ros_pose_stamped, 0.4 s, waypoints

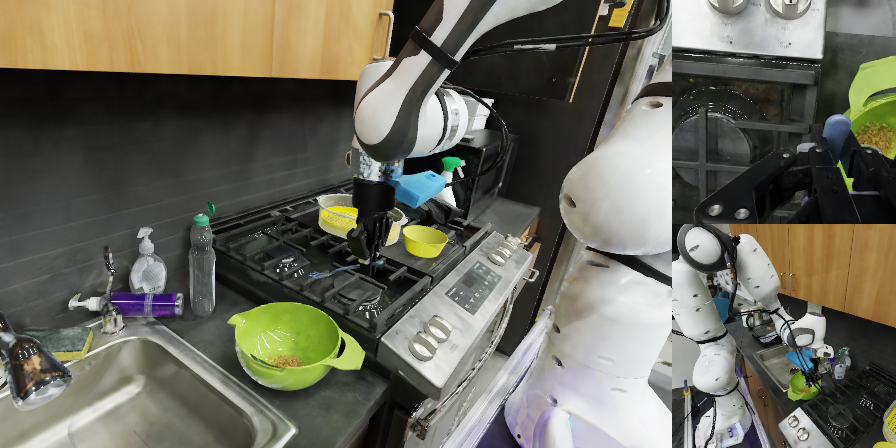R 355 -36 175, -7 0 -100, -12 99 1, 15. Camera 17 528 522, 55 -74 -38, -77 -63 11
pose: {position: {x: 0.3547, y: -0.0362, z: 0.1747}, orientation: {x: 0.060, y: -0.998, z: -0.001, w: 0.037}}
gripper: {position: 0.0153}

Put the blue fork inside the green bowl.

pose: {position: {x: 0.3574, y: 0.0454, z: 0.1625}, orientation: {x: 0.048, y: -0.998, z: 0.001, w: 0.029}}
gripper: {position: 0.0004}
